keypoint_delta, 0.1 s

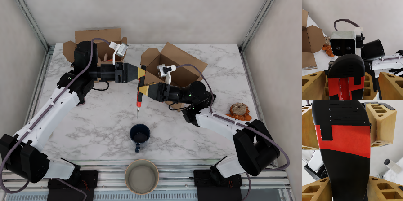R -18 636 402, -98 -21 3, -16 79 59, 35. L -20 595 442, 99 13 10, 17 -79 -60, 59. Camera 973, 2 87 49, 100 -3 0

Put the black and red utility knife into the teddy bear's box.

R500497499495526521506470479 L466493492500500496498505504
